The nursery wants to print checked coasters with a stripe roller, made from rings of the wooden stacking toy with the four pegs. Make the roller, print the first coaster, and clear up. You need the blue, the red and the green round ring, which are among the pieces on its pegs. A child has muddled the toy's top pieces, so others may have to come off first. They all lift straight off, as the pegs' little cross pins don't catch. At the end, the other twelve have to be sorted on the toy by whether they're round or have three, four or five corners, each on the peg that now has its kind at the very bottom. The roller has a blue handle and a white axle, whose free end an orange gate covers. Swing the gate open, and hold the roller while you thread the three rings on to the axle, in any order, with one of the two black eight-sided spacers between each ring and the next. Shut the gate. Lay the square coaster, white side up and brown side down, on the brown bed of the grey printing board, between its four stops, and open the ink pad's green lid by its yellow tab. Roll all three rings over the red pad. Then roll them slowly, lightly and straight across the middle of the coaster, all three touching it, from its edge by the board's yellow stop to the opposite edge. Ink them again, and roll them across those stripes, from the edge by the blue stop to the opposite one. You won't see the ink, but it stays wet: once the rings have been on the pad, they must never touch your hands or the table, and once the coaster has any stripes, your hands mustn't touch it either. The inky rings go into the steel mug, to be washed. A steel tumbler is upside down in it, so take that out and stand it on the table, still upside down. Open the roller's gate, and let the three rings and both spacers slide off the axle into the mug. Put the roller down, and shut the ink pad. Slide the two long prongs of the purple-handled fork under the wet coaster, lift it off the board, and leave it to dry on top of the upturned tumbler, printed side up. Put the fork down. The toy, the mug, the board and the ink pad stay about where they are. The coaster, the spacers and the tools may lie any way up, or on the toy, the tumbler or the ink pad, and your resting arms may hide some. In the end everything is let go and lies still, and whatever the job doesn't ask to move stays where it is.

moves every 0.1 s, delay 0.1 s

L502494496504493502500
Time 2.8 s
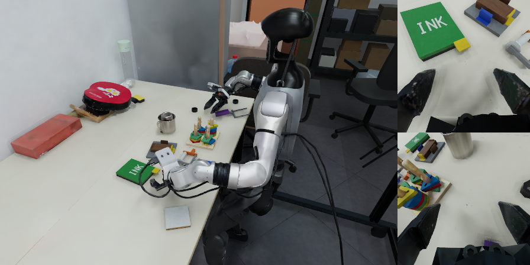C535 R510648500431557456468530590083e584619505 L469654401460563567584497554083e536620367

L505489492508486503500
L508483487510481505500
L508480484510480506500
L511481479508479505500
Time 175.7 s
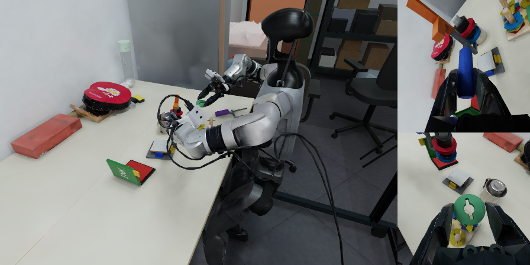C535 R500616465424554465453489588044e561604512 L478612419470537588557581485020e530580362

R462466479505499505490
R463469473506499507490
R463469470507499508490
R473479470508499509490
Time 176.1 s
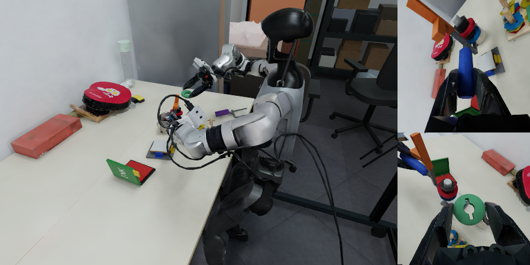C535 R485601453420548464450479584044e543595505 L478612419470537588557581485020e530580362

R481488475508500509490
R489495478506500509490
R491492481505500509490
R494493488503500507490
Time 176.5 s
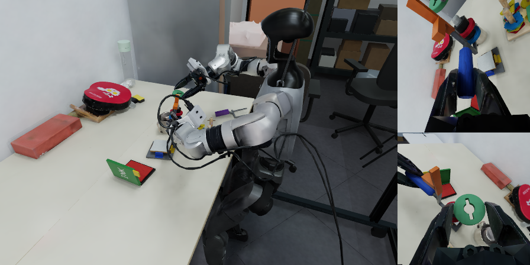C535 R481599444416543466451468581044e535592497 L478612419470537588557581485020e530580362

R497498493503500505490
R500503495502500505490
R502505494502500504490
R503503493501499504490
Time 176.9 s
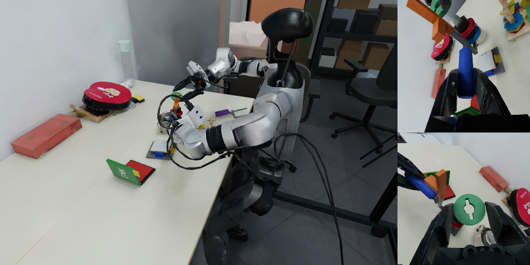C535 R480600443415542468452465581044e534593496 L478612419470537588557581485020e530580362

R502502494501499504490e498510494
R502502495501499504490e499511494
R502501495502499505490
R500498497502500505490
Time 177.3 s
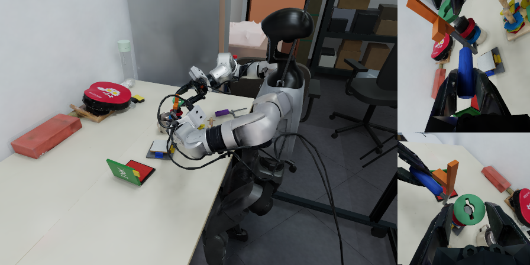C535 R482603441415540467452464580044e534597494 L478612419470537588557581485020e530580362

R500497497501500504490
R500497498
R500496498
R499496498
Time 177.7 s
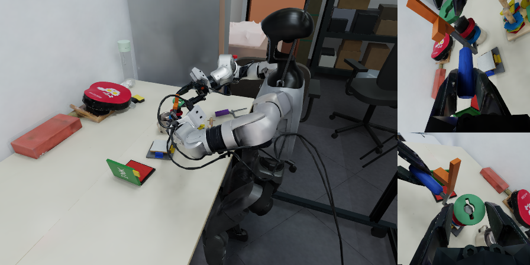C535 R482603441414539468453462580044e534598494 L478612419470537588557581485020e530580362

R499496498
R500496498
R500497498
R500498499
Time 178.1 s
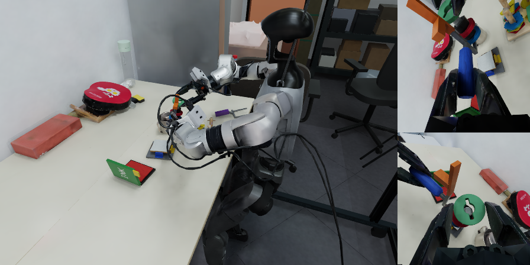C535 R482603440413538468454462580044e534598494 L478612419470537588557581485020e530580362

hold
hold
R500502499502500500490
R499505500504500501490
R498507501503501500490
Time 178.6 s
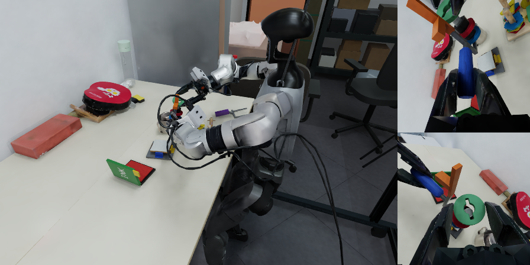C535 R482603440413538468453460579044e534598494 L478612419470537588557581485020e530580362

R498507502
R498506502
R497505504
R497503504
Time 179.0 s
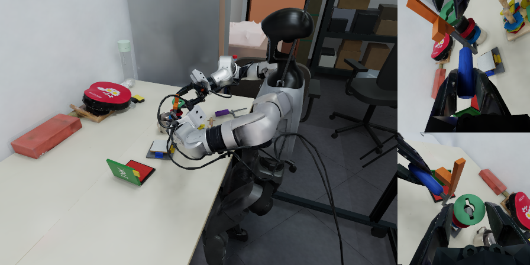C535 R481604440413538468454459578044e534598493 L478612419469537588557581485020e530580362

R496503506
R497504505494499495490
R497505505487498490490
R497504504482497488490
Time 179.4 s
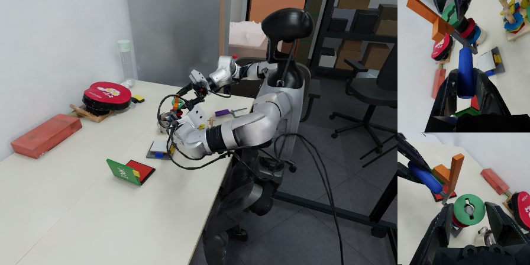C535 R481606440416540464450465579044e535599495 L478612419469537588557581485020e530580362

R497502503481496487490
R497502502482496488490
R498502501483497488490
R499503500489498492490
